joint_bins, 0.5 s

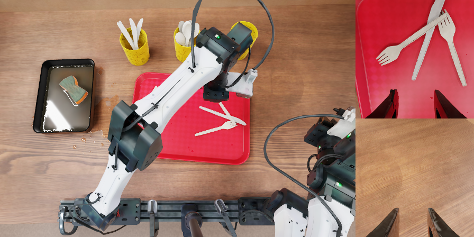R joints -31 37 22 -15 -4 -2, 232 -378 162, 76 -40 -51, -47 -88 -1, 26. L joints -43 133 130 -82 6 52, 328 -86 133, -2 -15 -99, -99 11 0, 35. Camera 55 30 790, 29 0 -96, -2 -100 -1

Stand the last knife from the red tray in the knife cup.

128 128 128 128 128 128 70 110 151 153 118 117 142 94
